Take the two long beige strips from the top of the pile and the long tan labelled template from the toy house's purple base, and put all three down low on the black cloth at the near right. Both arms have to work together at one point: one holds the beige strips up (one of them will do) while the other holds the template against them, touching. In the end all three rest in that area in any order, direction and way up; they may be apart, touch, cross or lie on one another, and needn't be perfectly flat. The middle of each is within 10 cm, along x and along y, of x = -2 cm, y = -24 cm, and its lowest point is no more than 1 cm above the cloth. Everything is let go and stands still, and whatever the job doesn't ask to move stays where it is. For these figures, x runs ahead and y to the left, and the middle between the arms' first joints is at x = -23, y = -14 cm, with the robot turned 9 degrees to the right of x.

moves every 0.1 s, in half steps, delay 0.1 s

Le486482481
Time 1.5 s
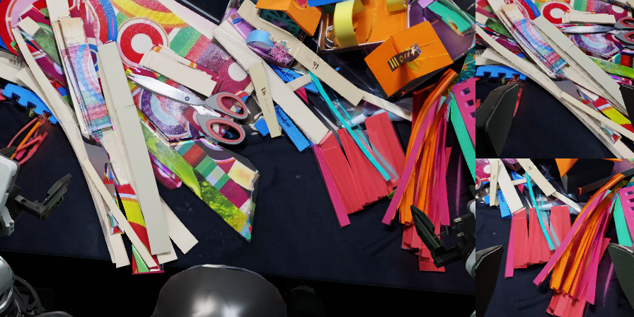C579 R571699278471558576595509529082e571694213 L435700291538559571589498454082e426697229

Le477464460
L504494500e470448448
L510486505506504496500e474442450
L509482507508504495500e478438454
L509480509510502495500e483434459
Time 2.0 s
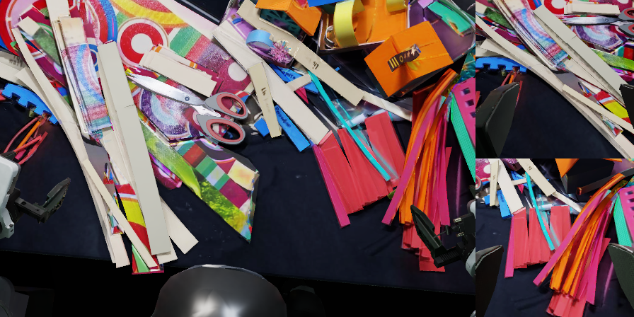C579 R571699278471558576595509529082e571694213 L435703289537563568589497454082e421688220

L505480510510500495500e487430463
L505480512510500497500e490430471
L503476514512500497500
L503476514512500497500
L499480510508500499500
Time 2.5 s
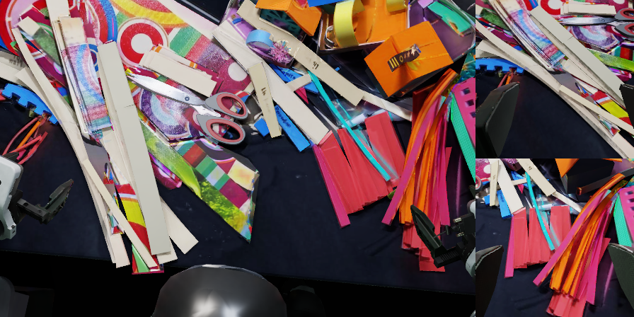C579 R571699278471558576595509529082e571694213 L436702290539561570588497453082e419676214

L497488506
L496490504
L496492504
L496492504
L496492504
L498492504
L498492504
L498492502
L498492502
L498494502
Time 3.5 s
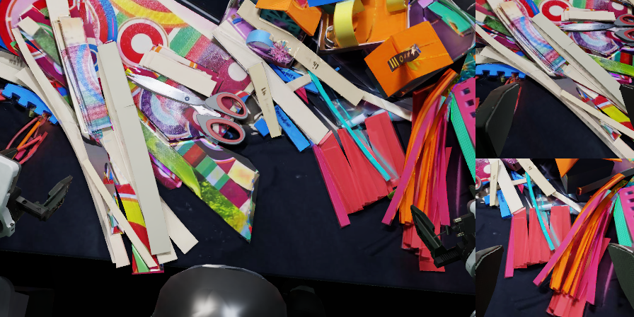C579 R571699278471558576595509529082e571694214 L435701290538560570589498454082e419676214

L498496502
L498496502
L498496502
L498496502
L498496502
L500496500
hold
R484506523497494492493 L511508507502490500494
R466512547493486483493 L521522514500480500494
R461516556490484481500 L531530511498480500500
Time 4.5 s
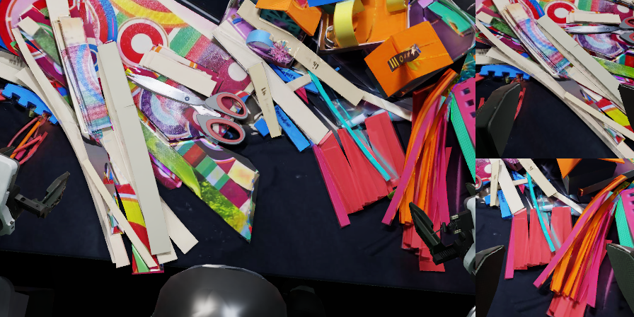C579 R568699281470559575594506533076e571693217 L436701292533559574591500459076e419677215

R461524556488484477493 L535538509496478500493
R463528559488484477493 L533538511496474500493
R468526551490486479500 L533534509496480498500
R470530553488484477493 L535536511496478500494
R471530559490482473493 L537538515496474502494
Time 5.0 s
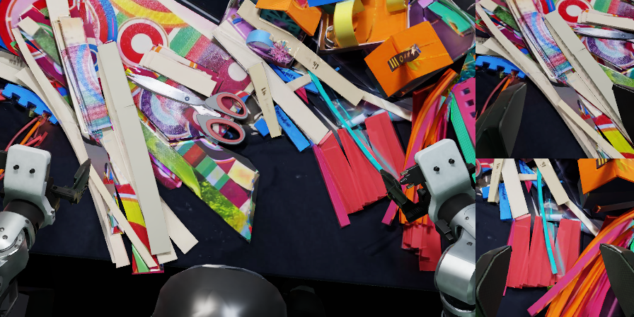C579 R559704293470569566589495545066e572690230 L441708296518560578597501477067e419681219

R478524548492484477500 L535532509496480500500
R480530548490484475493 L537538507496478500493
R479532556490482471493 L537542511496474502494
R486522545494486476500 L535532509496482500500
R490532543492486477494 L534542503492480501493
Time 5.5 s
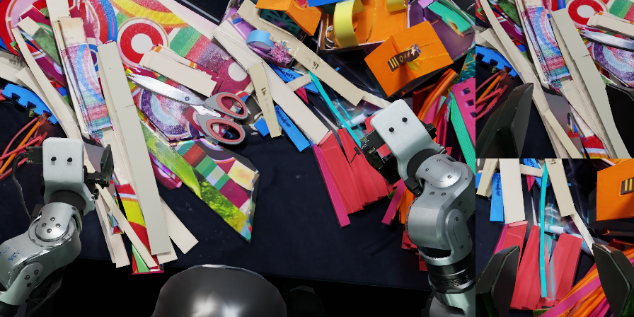C579 R554711304475579556580484558056e571686241 L449714300503560580600502495059e420687228

R484532552492482475495 L535544507494474502493
R488520543494484478500 L531534507496482500500
R493524539496486478495 L524538504494482504494
R493524537496486480495 L521532506497482506494
R492520543496484478500 L529528512500482504500
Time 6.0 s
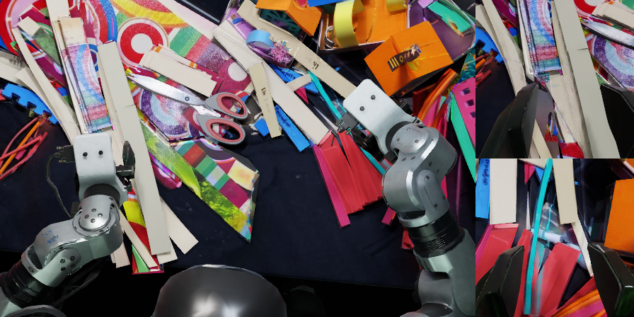C579 R551718312481586548569477568047e567683249 L455721302490562578599502511047e425695236

R499510530499490484500 L516520505498488504500
R500508524499492486495 L514514505500490504494
R496504524501492490495 L515510507500490502494
R494502527501490490500 L519510508502492502500
R498500524501492490500 L515506507502494502500
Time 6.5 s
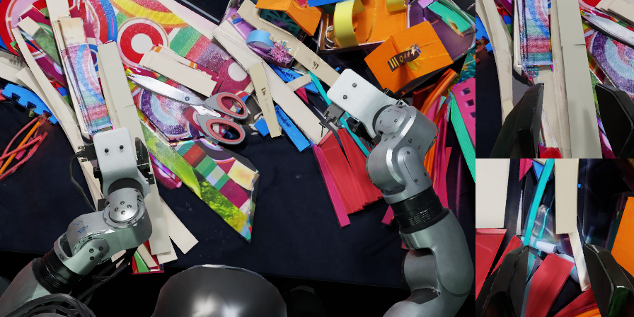C579 R550723316486589543562474574042e563682254 L458726303481564575598505521041e431702240

R496498522503494492500 L515504507502494502500
R496494520503494492500 L515502507
R498492520503494492500 L515500507502496502500
R496492522503494492500 L513500507502496502500
R496492520503494494500 L515500507
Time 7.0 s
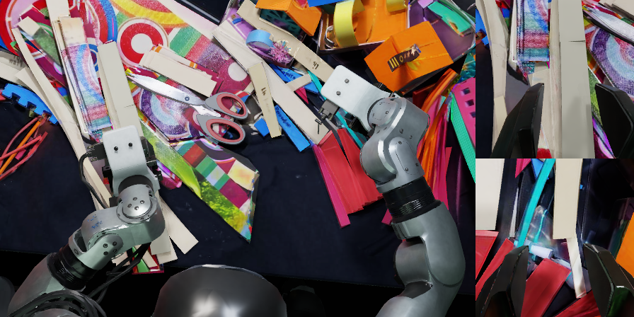C579 R550726318489591541558472577042e561682256 L459728304476564573596506526041e435704242

R495488516504496496500 L510498505
R497484514506498498500 L510494505
R495482512506498499500 L510492505
R495482512506498499500 L510492505
R495482512506498499500 L510492503
R495482512506498499500 L510492503
R495482512506498499500 L510490503
R495482512506498499500 L510490503
R497482512506498499500 L510492503
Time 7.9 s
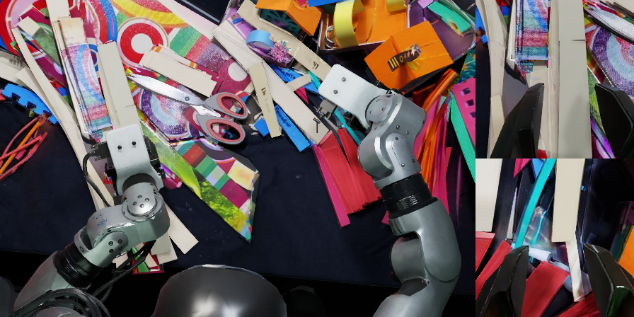C579 R550726319489591540556472578042e560682257 L459729304475564573596507527041e436705243

R497482512506498499500 L510492503
R497482512 L510492503
R497482512 L510490503
R497482510 L510492503
R498496522506502499500 L510504505501502508500
R497510534506504499500 L512518505500502518500
R503520540506506498500 L510526503498502520500
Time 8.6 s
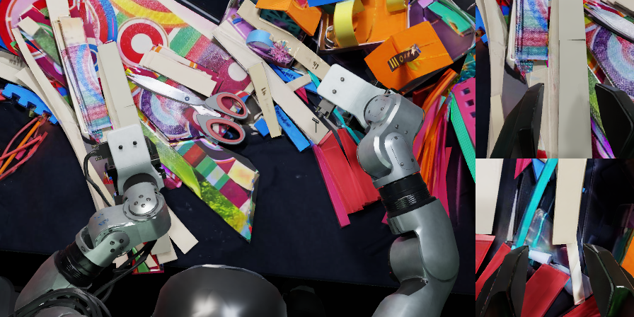C579 R549729320489591540557473577042e558682258 L460730305472563572596511527041e437706243

R505516540506504498500 L508524503499504516500
R507504530506502498500 L508512503501504508500
R500502526506500498500 L512508505
R498500524506498498500 L512506505e515512493
R492502525506498498500 L512506505e517514491
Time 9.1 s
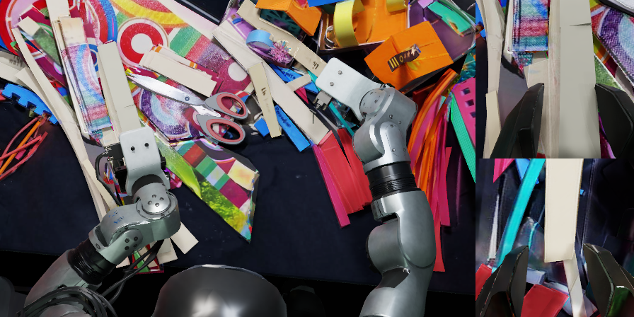C579 R550735324490591540559472576042e552683261 L460735304468563571595518527041e439707243

R500496522506498498500 L506500505
R496494520506498498500 L507496507
R496492520506498498500 L508498505
R494492519506498498500 L510500503
R494492519506498498500 L510500503
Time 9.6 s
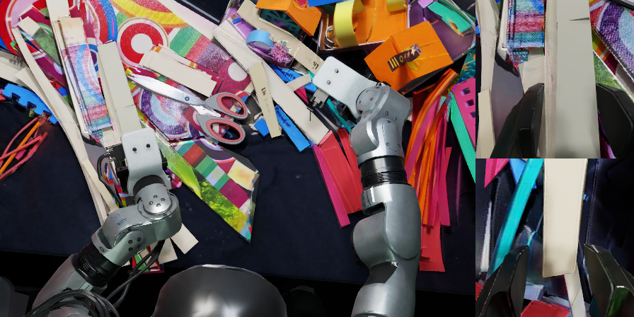C579 R550738326491591541559472576042e547682263 L459737304467563571594519527041e441709241

R494494519506496498500 L512500503
R494492519506496499500 L512498503e514510495
R501488516 L512496503e514510495
R501484514 L510494503
R497484512 L510494503
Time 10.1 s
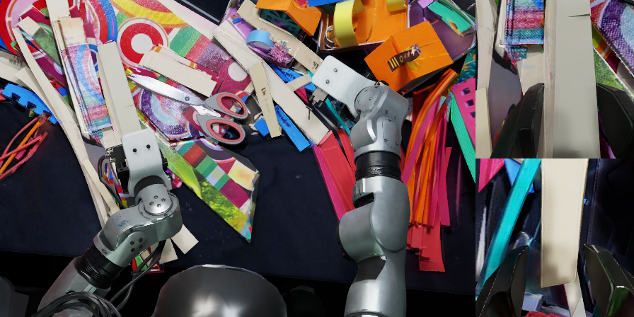C579 R549739327490590542559472575042e543680265 L459738304467563571594518527041e442710240

R497484512 L512494503
R497484512 L512494503
R495484512 L512494503
R495484512 L512494503
R495484512 L512494503
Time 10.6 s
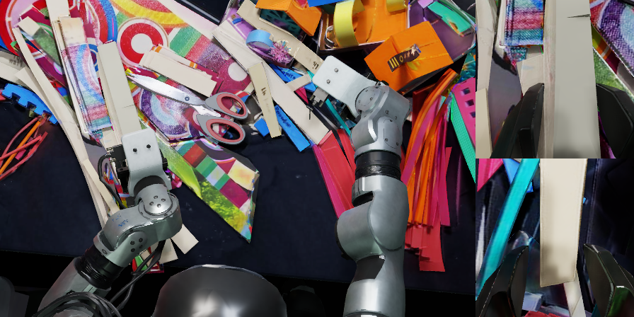C579 R550739327490590542559472575042e543680265 L459738304467562571594518527041e442710240

R495484512 L510494503
R497484512 L508494501
R497484512 L506494501
R497486510 L504496502
R495486510 L504496502
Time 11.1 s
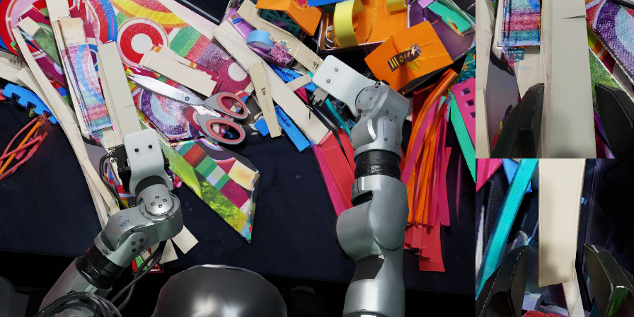C579 R550739327490590542559471575042e543679265 L460737305468562571595518526041e442710240

R495486510 L504496502
R495486510 L504496502
R495486510 L504496502
R495486510 L504496502
R497490508 L504498502
R498496504
hold
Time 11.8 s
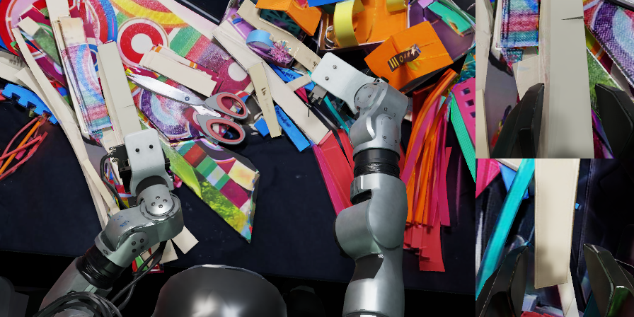C579 R549737328490590543558470575042e542679266 L461737305469562572595518526041e442710241

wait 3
R500500500
R498504500
R498504500500500498494 L500500500500500500494
R500504498500500500494 L498500500500500500494
R502504498498500500488 L498500500500500500488
R502502498498500500488 L498500500500500500488
R504502498498502500488 L498500500500498502488
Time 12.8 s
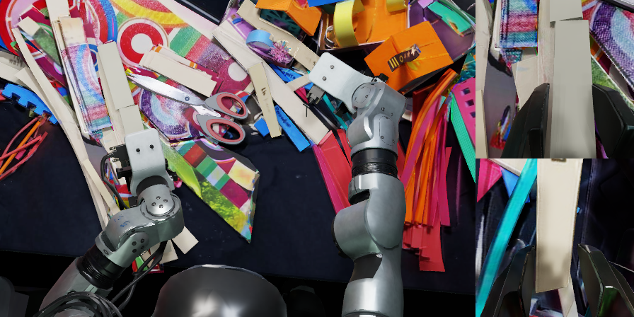C579 R548738328491589544558469576027e542679266 L461737305469562572595518526032e442710241

R504502498498502500488 L498500500500498502488
R504502498498502500488 L498500500500500500494
R504502498498502500494 L498500498500500500494
R502502498498502500494 L498500498500500500494
R502502498498500500494 L498500498500500500504
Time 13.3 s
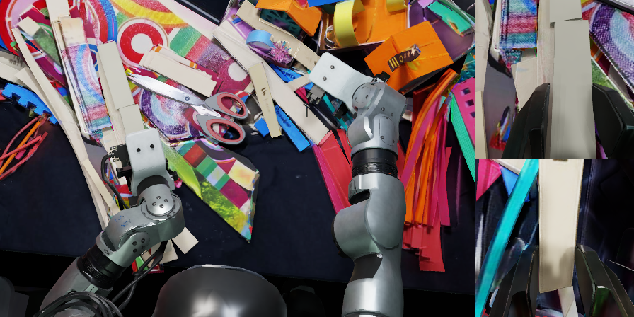C579 R549738328491590544558469576026e542679266 L461737305469562572595518526032e443710241

R502502498498500500504
R500490496 L498494498
R500480498496500502500 L498486498
R502482496500502500500 L498488498
R497478490e558530473 L496482500
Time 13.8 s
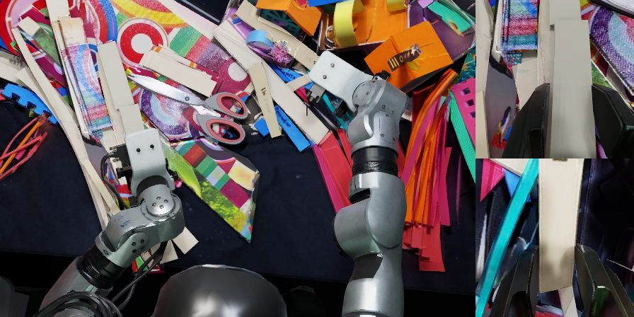C579 R549736328491590542558470576026e544679265 L461735305469561573595517526032e443710241

R487468487 L498476500500502498500e508504499
R468462481 L500470500501504494500e504504498
R467468471 L500468500501506490500
R473474470 L500474500501506492500
R480476476 L500482498499506494500
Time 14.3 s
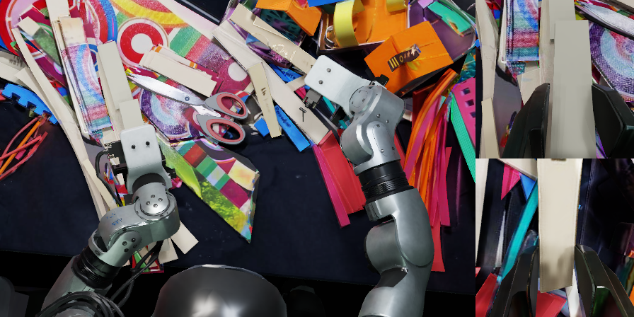C579 R545730323492590543557469576025e553683260 L461730305474562574596513523032e443710241

R488482481 L500488498500504496500
R493488485 L498490498500502496500
R495490486 L498492498500502496500e506504496
R497490488 L498492498e507506493
R499492488 L500494498500502498500
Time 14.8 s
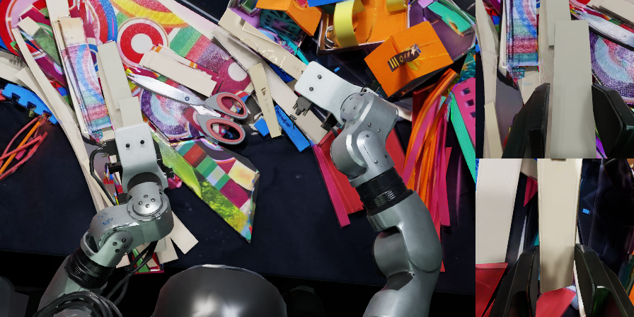C579 R542727320491590543557469576025e555683259 L462727305478562575597509521032e442710241

R499492490 L500494500500504498500
R501492492 L500496500
R503494494
R506498498
R506500498
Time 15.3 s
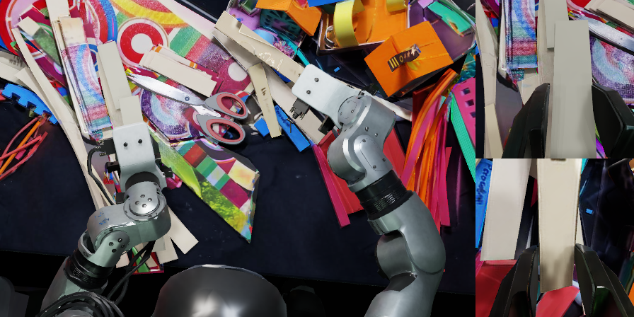C579 R541725319491590543557469577025e556683259 L462727306479562575598508520032e442710241

R506500499
R506500499
R508500499
R506498499
R506498499
R506498499
R506498499
R506498499
R504498500
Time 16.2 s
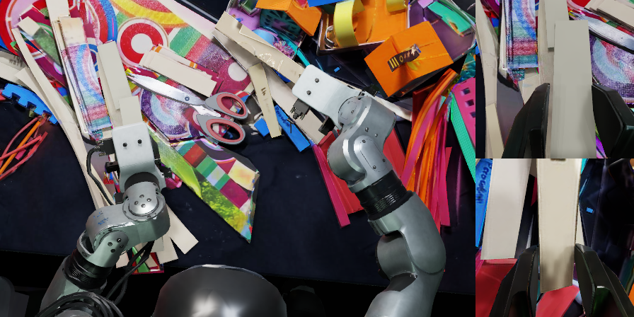C579 R541726319491590542557470576025e556683258 L462727305479563575598508520032e442710241

R504500500
hold
hold
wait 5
R506504471496498500500 L512494495500510498500
R513510443494496499500 L523488492502522498500
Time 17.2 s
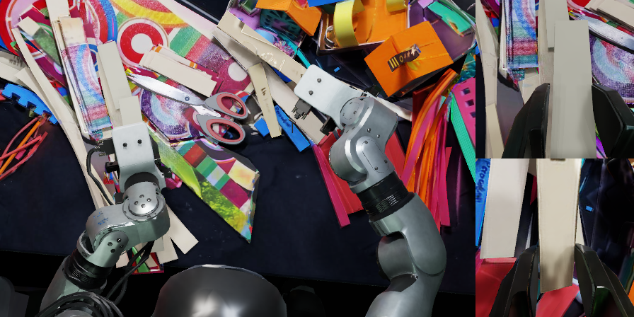C579 R542726318491590542557470576025e558684256 L462726305480563575598508519032e442709241

R514514423492494499500 L531486489502530498500
R505510421492490501500 L537486489500532498500
R508508423492492501500 L539484487500534498500
R505506435492494501500 L535486489500530498500
R504508433492494503500 L537486489500534498500
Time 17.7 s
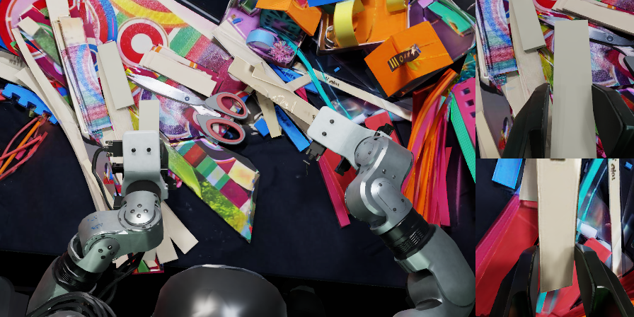C579 R547729301492593536554474580025e566686247 L469723303499562578600507496032e438707241

R508510429490494501500 L543488488500538498500
R504508448492496503500 L533490491500530498500
R502506452494496502500 L537492489500530498500
R507508445494496501500 L543492488500536498500
R511510439492496501500 L551492486500544498500
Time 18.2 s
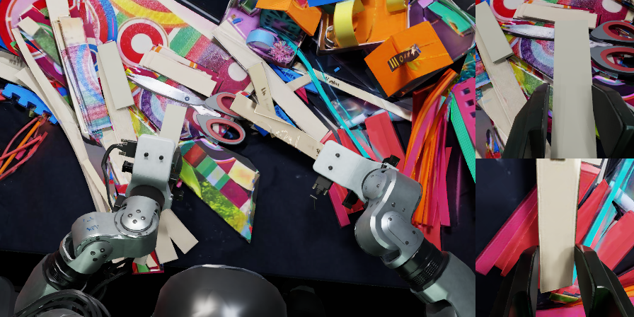C579 R550731288491595530551479583025e571686239 L477721301519562576596506471032e435704243

R508506447494496501500 L555498483500546500500
R503506460 L555500483500546500500
R501504468 L555502485500546500500
R502504476496500500500 L553502486500546500500
R504504480 L553504486498546500500
